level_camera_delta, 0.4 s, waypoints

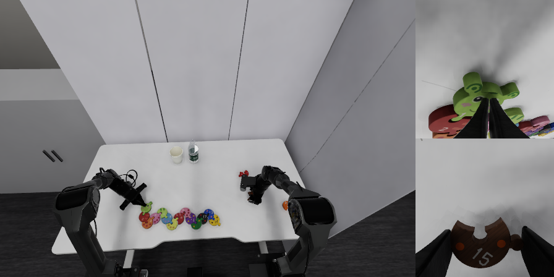R 229 829 406, -17 98 5, 26 0 97, 60. L -302 854 369, 52 84 -16, 65 -27 71, 0. Camera 880, 1 72 69, 100 -1 0

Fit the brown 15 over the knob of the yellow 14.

R372501399497553498489 L499504498500501502500
